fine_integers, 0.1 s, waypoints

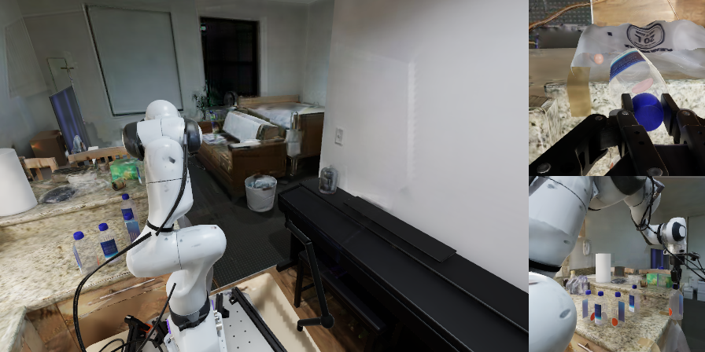R 656 -111 210, 1 0 -100, -100 3 -1, 31. Camera -576 45 757, 80 -43 -41, -47 -88 0
65589,-11140,20982,-21912,22489,-101,3137

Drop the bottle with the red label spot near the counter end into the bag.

66756,-11413,20513,-22240,22180,71,42
